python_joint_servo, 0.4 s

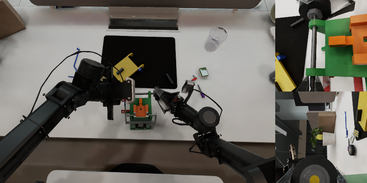R joints 20 99 31 68 -35 90, 362 -69 158, 58 81 -2, -1 -1 -100, 50. L joints -27 96 79 -37 26 57, 355 44 165, 24 -64 -73, -96 -6 -26, 6. Camera 143 -4 756, 35 1 -94, 4 -100 0
right.servo_j([0.343, 1.725, 0.538, 1.179, -0.610, 1.565])
right.gripper.move(0.050)
left.servo_j([-0.465, 1.680, 1.376, -0.643, 0.456, 0.998])
left.gripper.move(0.006)

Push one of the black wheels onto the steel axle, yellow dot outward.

right.servo_j([0.367, 1.734, 0.546, 1.184, -0.588, 1.571])
right.gripper.move(0.009)
left.gripper.move(0.000)
